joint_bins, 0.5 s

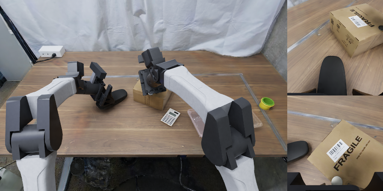R joints 26 136 127 -41 8 9, 532 -8 100, 63 16 -76, 24 -97 0, 45. L joints 4 134 107 -26 45 42, 559 192 47, 48 -67 -57, -81 -59 2, 74. Camera 9 21 638, 69 1 -73, 0 -100 -1

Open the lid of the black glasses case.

128 129 126 131 128 128 156 125 132 130 131 126 125 254
